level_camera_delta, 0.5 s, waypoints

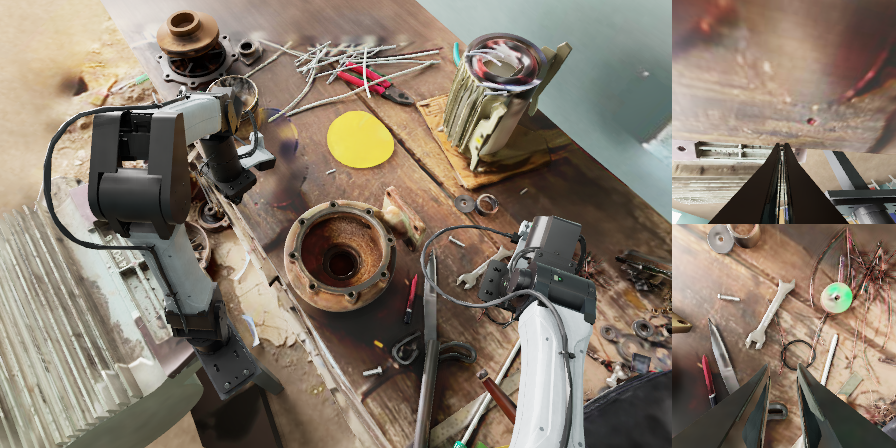R 288 716 229, 14 94 32, 92 0 -39, 30. L -211 783 449, -1 99 -10, 72 -7 -70, 6. Camera 803, 0 90 44, 100 0 0

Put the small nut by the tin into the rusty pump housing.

R498541496496503502499 L557375479513498496494
